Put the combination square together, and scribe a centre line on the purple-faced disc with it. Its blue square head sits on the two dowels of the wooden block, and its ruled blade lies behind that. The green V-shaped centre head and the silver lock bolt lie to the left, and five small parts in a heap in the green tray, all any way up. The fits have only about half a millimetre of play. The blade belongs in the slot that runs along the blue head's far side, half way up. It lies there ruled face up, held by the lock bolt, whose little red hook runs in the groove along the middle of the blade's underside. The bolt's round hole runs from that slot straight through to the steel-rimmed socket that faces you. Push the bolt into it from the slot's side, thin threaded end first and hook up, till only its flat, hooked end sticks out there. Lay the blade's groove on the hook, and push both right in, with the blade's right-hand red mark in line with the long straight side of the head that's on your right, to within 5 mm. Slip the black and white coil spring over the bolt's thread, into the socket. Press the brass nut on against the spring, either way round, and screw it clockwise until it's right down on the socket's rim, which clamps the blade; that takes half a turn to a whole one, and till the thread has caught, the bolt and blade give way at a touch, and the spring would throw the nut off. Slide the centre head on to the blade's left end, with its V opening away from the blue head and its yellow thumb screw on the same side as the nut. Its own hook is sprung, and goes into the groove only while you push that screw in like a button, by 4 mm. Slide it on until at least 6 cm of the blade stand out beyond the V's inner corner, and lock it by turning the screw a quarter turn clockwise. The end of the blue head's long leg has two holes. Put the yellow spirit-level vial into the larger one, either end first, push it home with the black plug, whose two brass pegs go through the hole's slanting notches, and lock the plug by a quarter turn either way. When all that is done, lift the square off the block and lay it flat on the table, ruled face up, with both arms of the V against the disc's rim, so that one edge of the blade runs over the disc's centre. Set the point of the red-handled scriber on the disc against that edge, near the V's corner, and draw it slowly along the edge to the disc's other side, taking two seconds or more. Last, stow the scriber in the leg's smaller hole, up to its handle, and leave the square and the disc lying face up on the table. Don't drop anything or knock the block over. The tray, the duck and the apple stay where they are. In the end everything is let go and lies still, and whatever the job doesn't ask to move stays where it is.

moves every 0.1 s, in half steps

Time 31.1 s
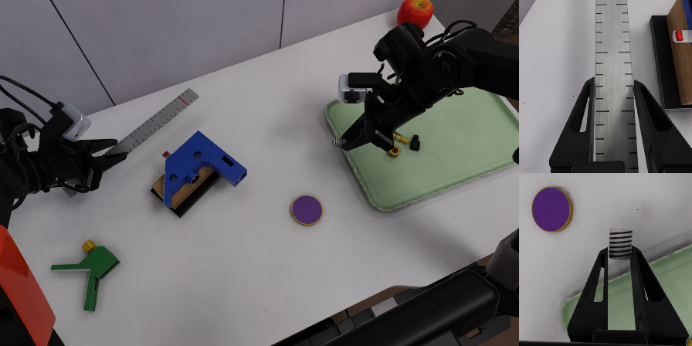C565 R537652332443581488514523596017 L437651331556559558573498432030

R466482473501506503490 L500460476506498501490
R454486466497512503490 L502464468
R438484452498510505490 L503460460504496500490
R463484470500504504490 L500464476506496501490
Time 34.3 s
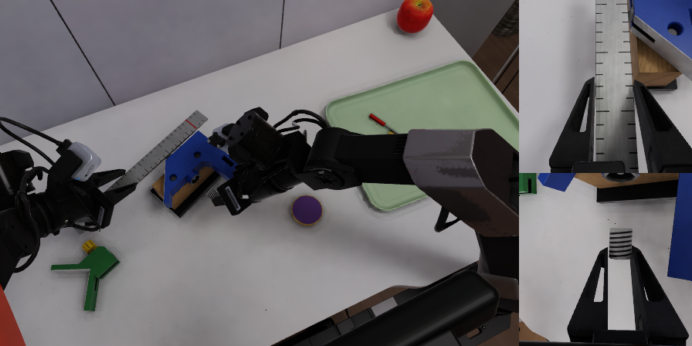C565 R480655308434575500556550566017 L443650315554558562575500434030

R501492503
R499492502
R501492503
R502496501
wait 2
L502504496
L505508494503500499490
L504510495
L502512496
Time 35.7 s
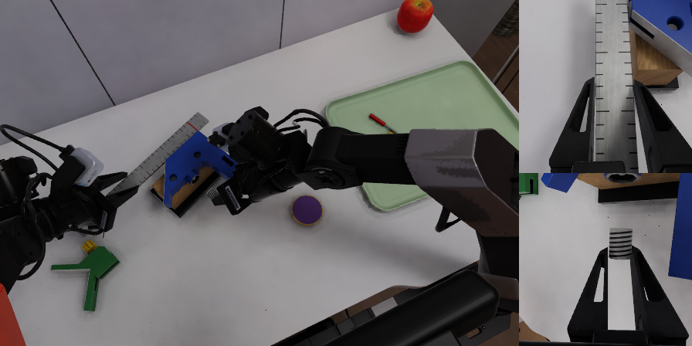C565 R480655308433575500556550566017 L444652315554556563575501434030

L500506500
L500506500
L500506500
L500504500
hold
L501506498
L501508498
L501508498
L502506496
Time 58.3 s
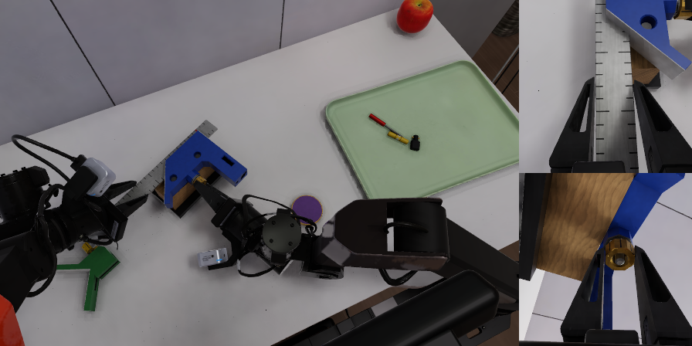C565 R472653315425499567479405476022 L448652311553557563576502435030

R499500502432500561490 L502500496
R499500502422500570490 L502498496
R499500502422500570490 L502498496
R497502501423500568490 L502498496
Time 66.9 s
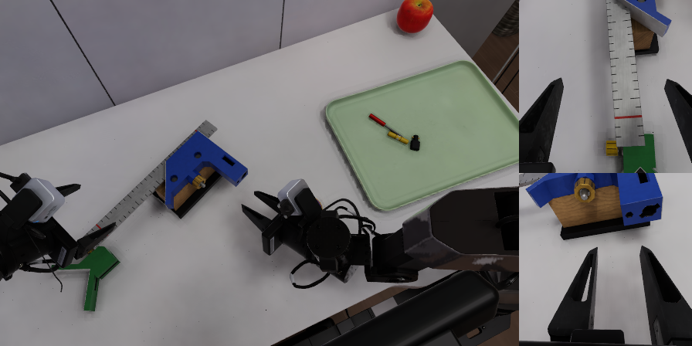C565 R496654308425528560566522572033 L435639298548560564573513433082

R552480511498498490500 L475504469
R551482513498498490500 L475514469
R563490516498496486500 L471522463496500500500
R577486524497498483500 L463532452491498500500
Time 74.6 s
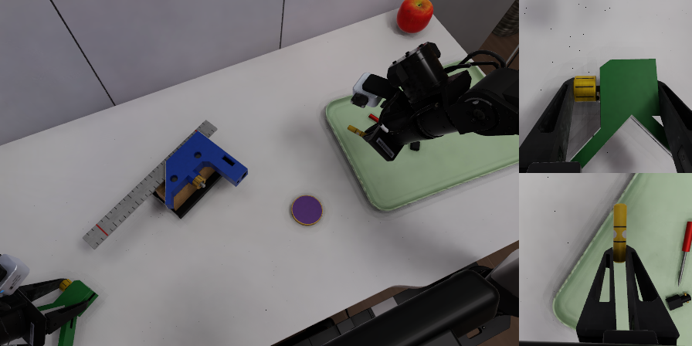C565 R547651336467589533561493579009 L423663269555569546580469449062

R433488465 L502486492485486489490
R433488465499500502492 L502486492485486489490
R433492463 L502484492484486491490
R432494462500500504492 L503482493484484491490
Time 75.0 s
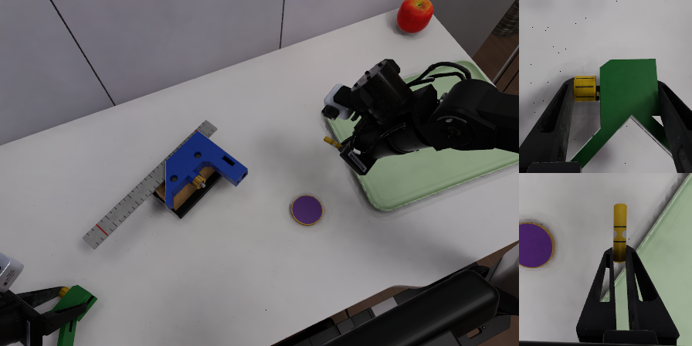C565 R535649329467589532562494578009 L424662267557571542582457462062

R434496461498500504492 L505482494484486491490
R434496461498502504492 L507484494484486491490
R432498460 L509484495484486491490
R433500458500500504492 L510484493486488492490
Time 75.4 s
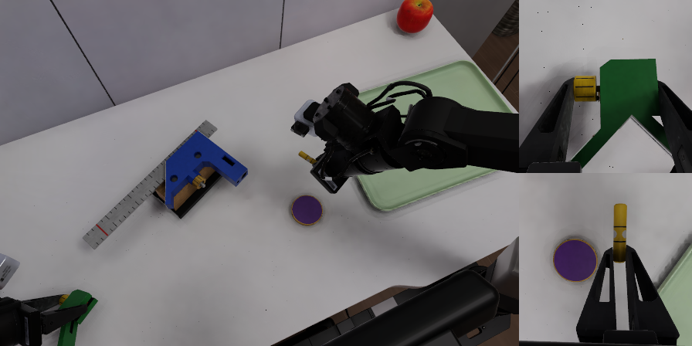C565 R523649321466589532564496577009 L425661265558572538581446478062

R433502458 L509482495486486492490
R433504458500502504492 L509482495484484493490
R435506459499502506492 L511482496484486493490
R434516467499502506492 L513482495484486493490
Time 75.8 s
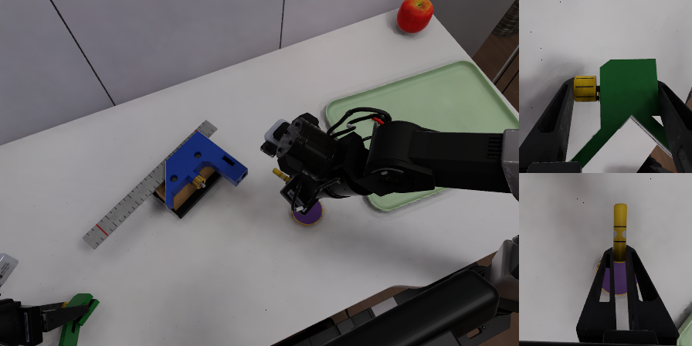C565 R512650313465588533566499575009 L427660263559573534579439495062

R429524478498502508492 L513482495482484492490
R440524486498502508492 L511482496485488493490
R468514494 L512482497483486494490
R487502499 L516482494476480491490
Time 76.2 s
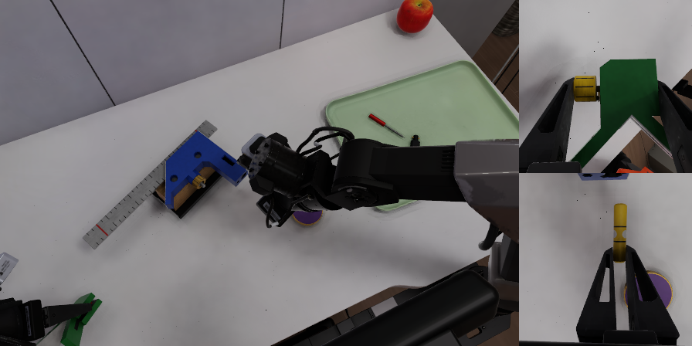C565 R504655311464588532567501574009 L429659262561574529574434514062

R491492500 L519482493476478491490
R491490500 L518482495476478491490
R494490499 L519484493475480493490
R496494500 L518484495473480492490
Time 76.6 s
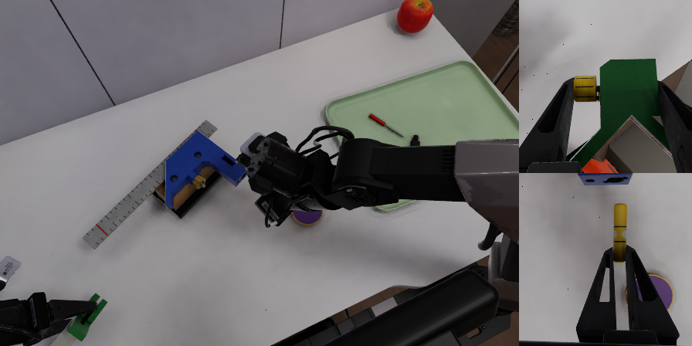C565 R503655311463587532567501574009 L432657260562576522565435540062

R498496499 L520484496475478493490
L520486496474478495490
L520488496474480495490
L520490496474480495490
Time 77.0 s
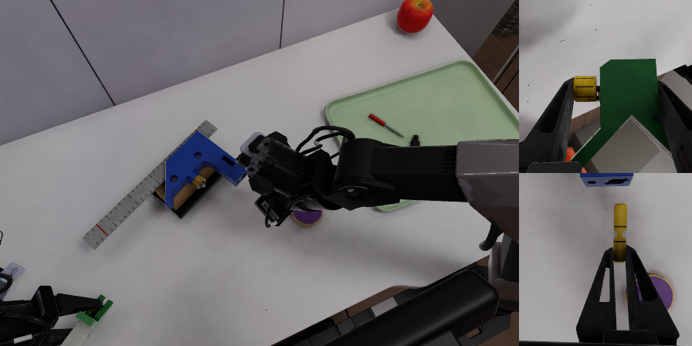C565 R503654311463587532567501574009 L435656258562577515554444563062

L517492497474478495490
L517494497471478496490
L515496496471478496490
L514498498473478496490
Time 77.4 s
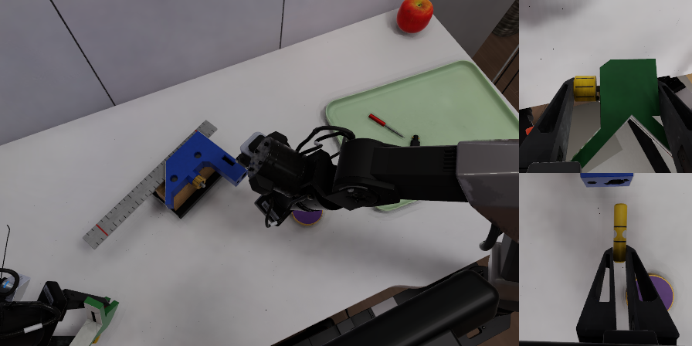C565 R503654311462587532567502574009 L438656257563578508541459582062

L514500498470478497490
L515502496470480497490
L512506499472480498490
L509508500472478498490
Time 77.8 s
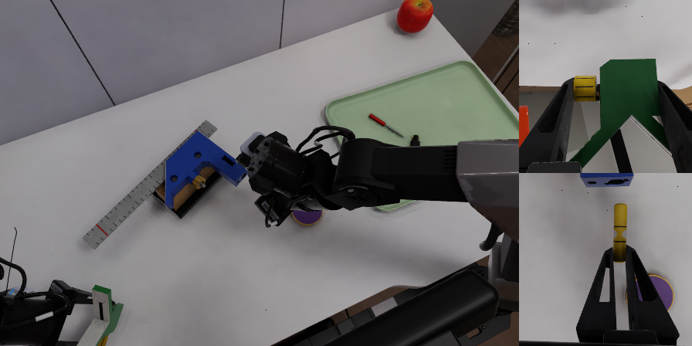C565 R503654311462587532567502574009 L440658256563578500526479594062

L507512499472478498490
L505514498471478500490
L503518499480486500490
L504518500492494498490
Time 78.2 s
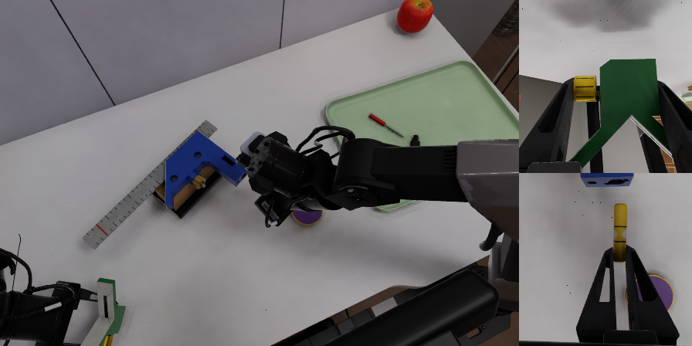C565 R503654311462587532567502574009 L440662256563578495515495599062

L504516502496494500490
L504512502496494500490
L504510500
L503510499496496498490
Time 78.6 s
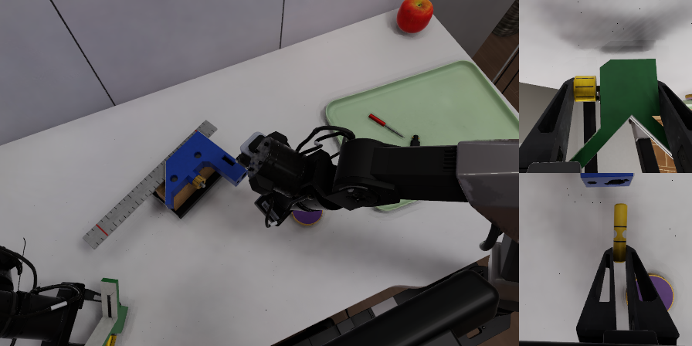C565 R503654311462587532567502574009 L440665256562578494512498599062

L503510499496496500490
L504506502
L504500502
L504496502
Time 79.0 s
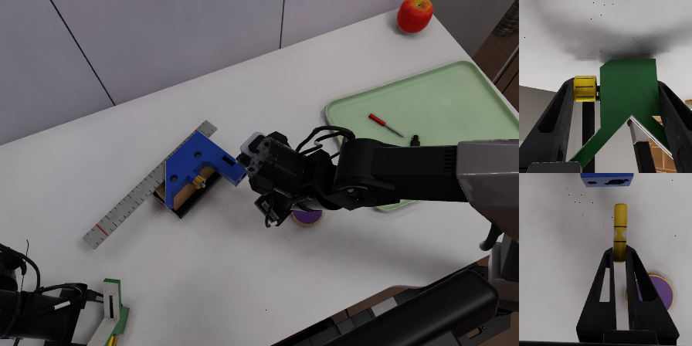C565 R503654311462587532567502574009 L440667256562578493511500599062

L504496502
L504496502
L504494502
L502496501
hold
L500502500
L500506500
L500508500
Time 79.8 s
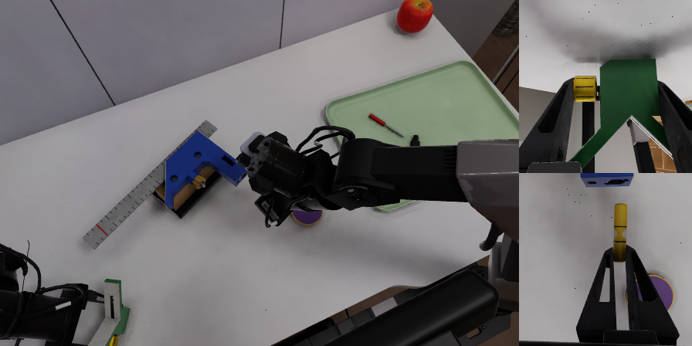C565 R503654311462587532567502574009 L440668256562578493511501599062

L499510502501498498490
L499510502
L500500500
hold
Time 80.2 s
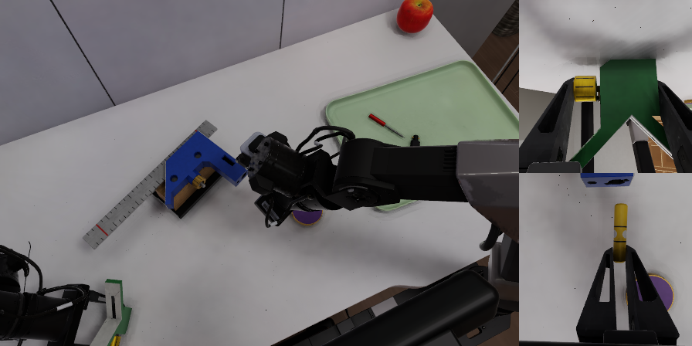C565 R503654311462587532567502574009 L441668256563577493510500599062

hold
hold
L499502502500500500525
L499502502500500500525
L500502500500500500516
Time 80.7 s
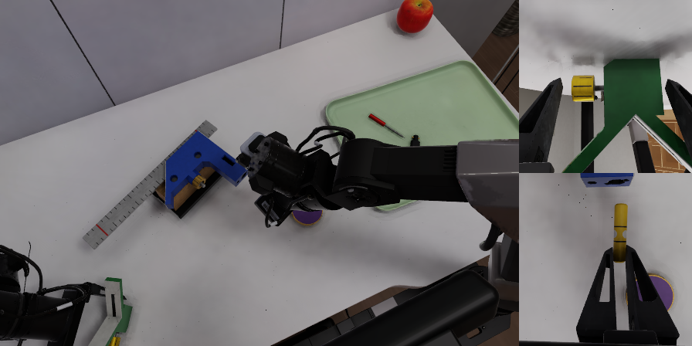C565 R503654311462587532567502574009 L441668256563577493510500599084

hold
hold
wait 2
L478460501
L456420504501502503500
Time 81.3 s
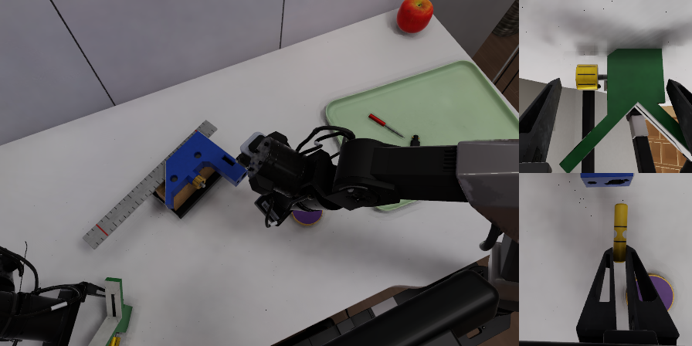C565 R503654311462587532567502574009 L439663255564576492511502599085

L458426509506500520500
L478448510508500536500
L496458505508502541500
L500458504509502542500
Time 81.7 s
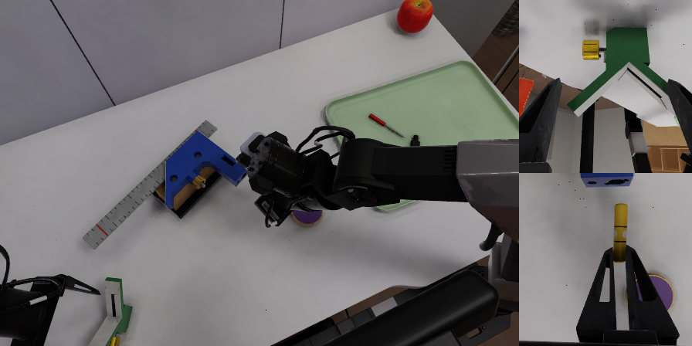C565 R503654311462587532567502574009 L434654256546588493510503599085

L505462502510502540500
L511464501510502540500
L514468498510502540500
L517470497509504539500
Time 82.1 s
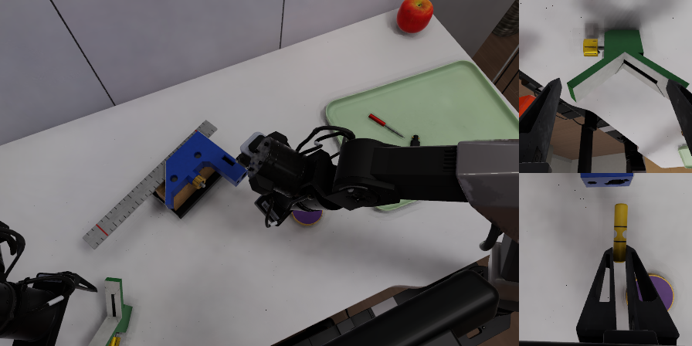C565 R503654311462587532567502574009 L435649256519598496509502600085

L521474498509504539500
L522478499509504537500
L526482496509504537500
L526484496508502536500
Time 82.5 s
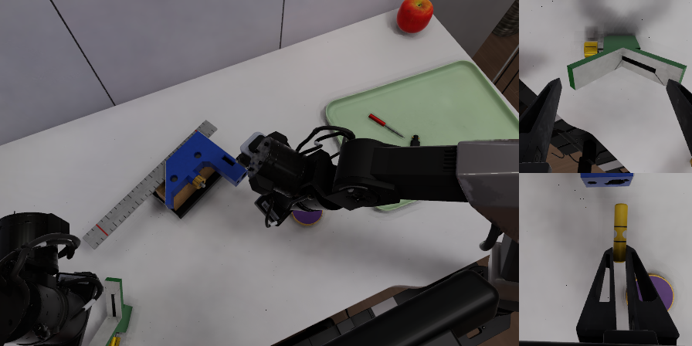C565 R503654311462587532567502574009 L439645256491600500509501600085

L527488495506504536500
L527492495505504537500
L527498495505506537500
L526504496503506537500
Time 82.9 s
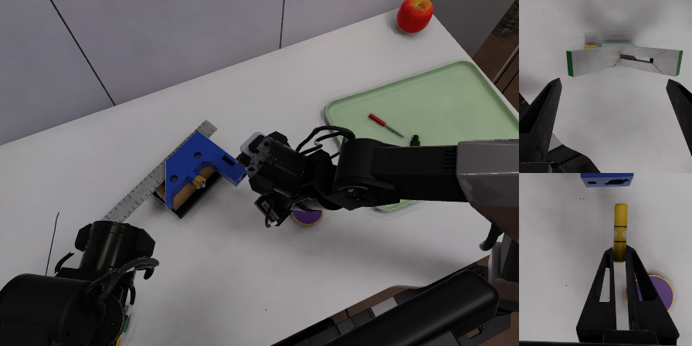C565 R503654311462587532567502574009 L444644256464593504509499600085

L525508494501504536500
L524510496500504538500
L520516496500504538500
L517520497499504537500
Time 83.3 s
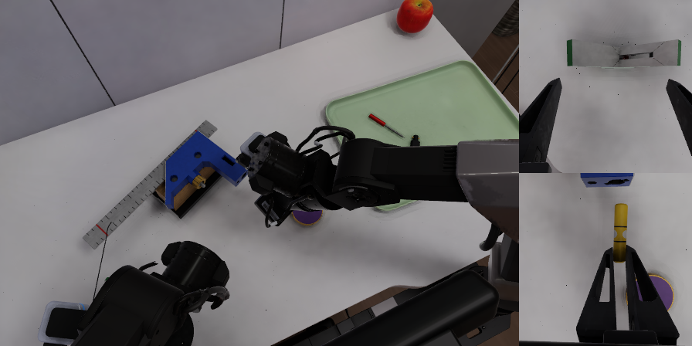C565 R503654311462587532567502574009 L448645255442581508509497600085

L512524497498504539500
L510526498497504540500
L506530496497504540500
L503532497497502540500
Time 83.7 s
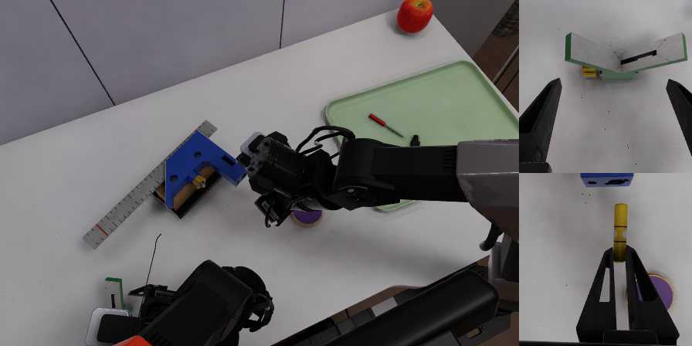C565 R503654311462587532567502574009 L449650255422562510510497599085

L496534498497502530500
L494530499494502517500
L492524498498500508500
L493518501499500506500
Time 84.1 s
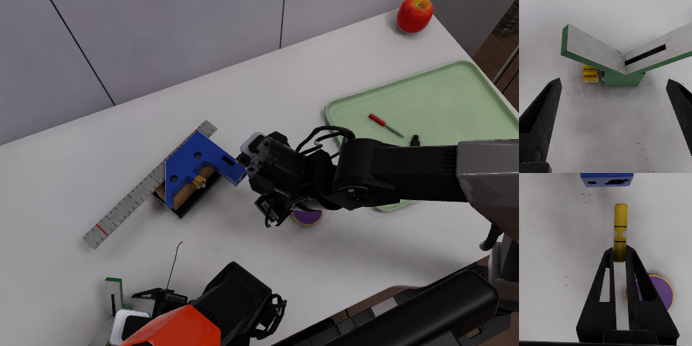C565 R503654311462587532567502574009 L448655255416553510511500599085

L493516501
L493514501500500504500
L494514499502500505500
L494514499501500507500
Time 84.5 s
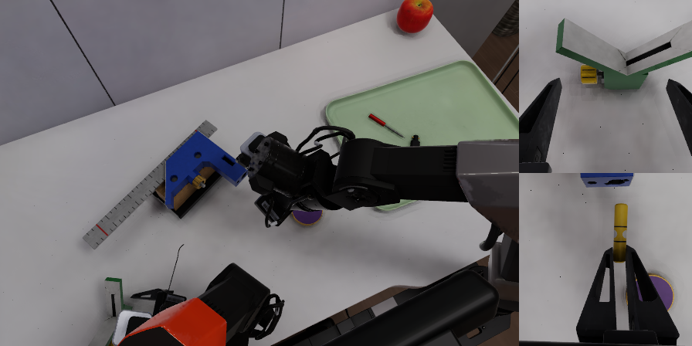C565 R503654311462587532567502574009 L447658255414550510511499599085

L496510500
L498504499
hold
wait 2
L492514503500500500495
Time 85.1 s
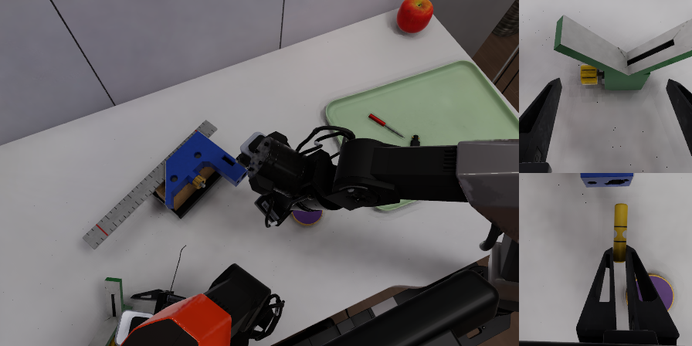C565 R503654311462587532567502574009 L446659255414549510511499599084

L485524504500500500495
L483526503
L490516502
L493514501
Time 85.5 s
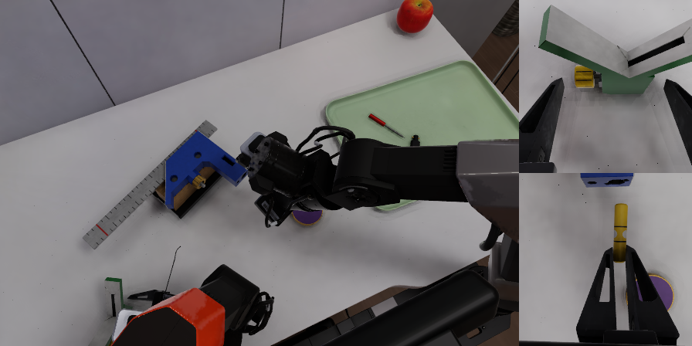C565 R503654311462587532567502574009 L444663256414549510511499599081

L493516501
L491516500
L494512499
L496512500
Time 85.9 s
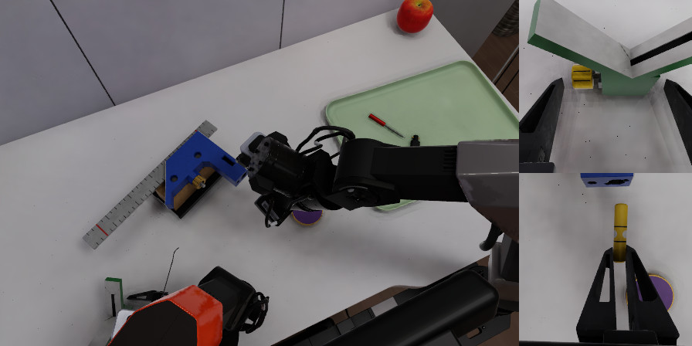C565 R503654311462587532567502574009 L443666256414549510511499599081

L496514500
L496508500
L496504500
L497504501
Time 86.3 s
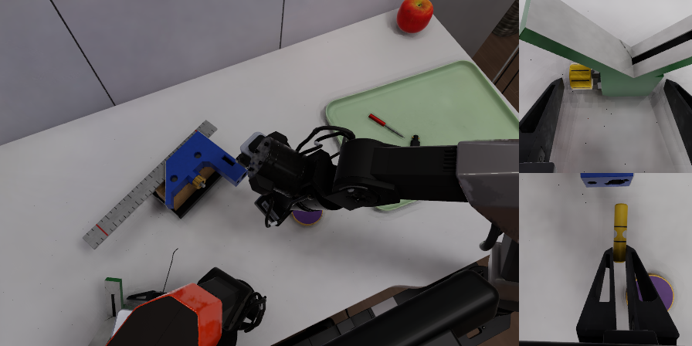C565 R503654311462587532567502574009 L442667256413549510511499599081

L498504499498500499469
L500502500497500501469
L500500500500500500482
L500500500500500500489
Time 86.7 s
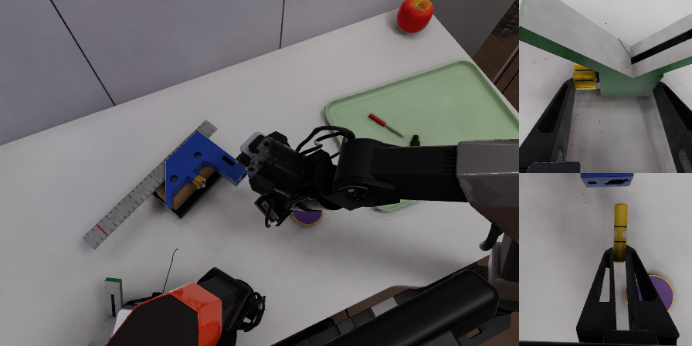C565 R503654311462587532567502574009 L442668256413549510511500599062

L500500500500500500489
L500500500500500500489
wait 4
L500468500502496495490
L500436500506494487490
L498436505513490475490
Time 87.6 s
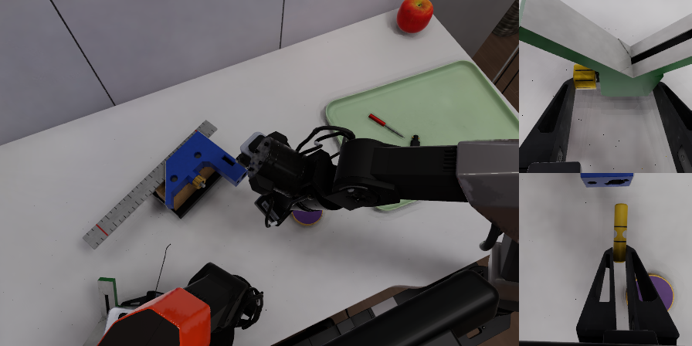C565 R503654311462587532567502574009 L442662256416553507508500600062

L494450504517486468490
L489460506520482465490
L488462508520482465490
L485466509519482467490
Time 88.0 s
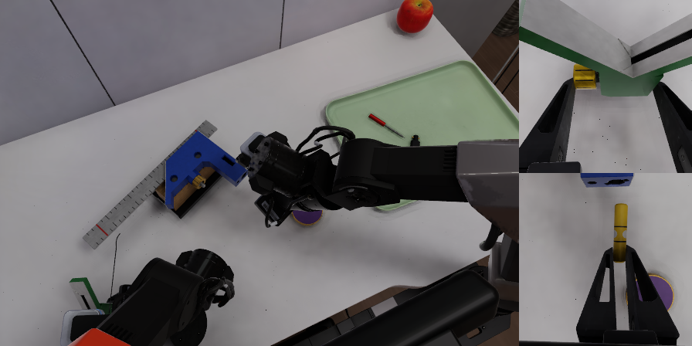C565 R503654311462587532567502574009 L440655256430571503495491599062

L481468509521484468490
L478470510521484468490
L475470511519482467490
L474472513519482469490
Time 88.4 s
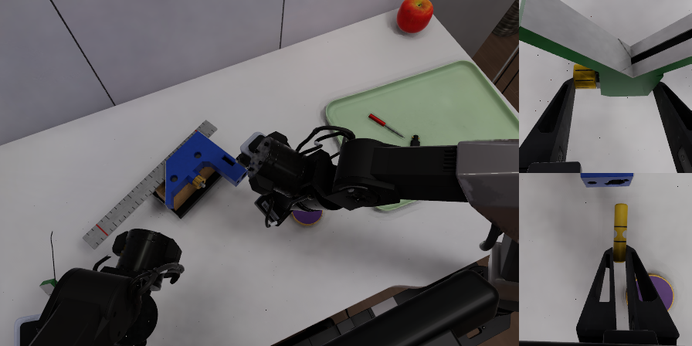C565 R503654311462587532567502574009 L436651258448585503481484597062

L472476513520482470490
L474480514519482469490
L471480515518482471490
L472484518518482471490
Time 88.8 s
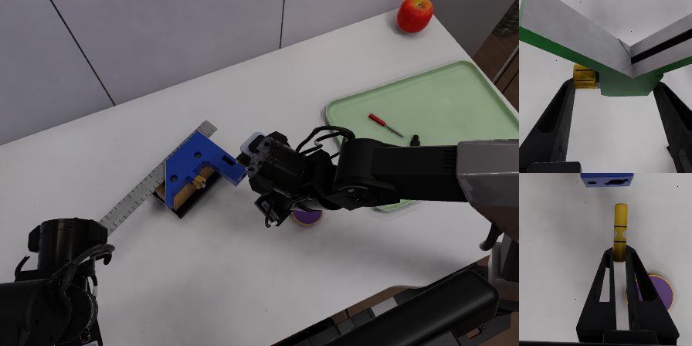C565 R503654311462587532567502574009 L431649260468594507465481592062

L472488518516482470490
L475490517513482471490
L475494517513482471490
L478498519512482470490
